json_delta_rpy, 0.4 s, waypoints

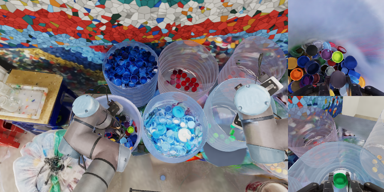R 456 -413 338, 18 -54 -82, -95 -32 0, 24. L 498 111 145, -13 -22 -97, -81 -54 23, 32. Camera 299 41 1005, 37 -9 -92, -23 -97 0

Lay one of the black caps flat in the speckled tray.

{"right": {"position": {"x": -0.8, "y": 0.5, "z": -1.4}, "rotation": {"roll": 0.1, "pitch": 0.0, "yaw": 0.0}, "grip": 0.57}, "left": {"position": {"x": 9.4, "y": 18.3, "z": 25.0}, "rotation": {"roll": 3.1, "pitch": 3.6, "yaw": 19.8}, "grip": 0.00}}
